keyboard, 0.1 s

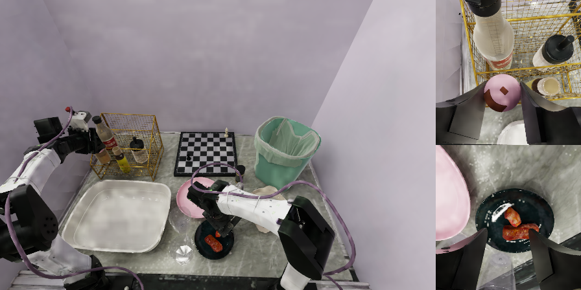R 21 728 295, 23 94 25, 69 3 -73, 62. L -491 585 567, 11 49 86, 99 0 -13, 45. Camera 803, 2 71 70, 100 -2 0

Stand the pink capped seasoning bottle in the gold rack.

R> a1 f8 s3 q4 l1 x2 L> f13 x45
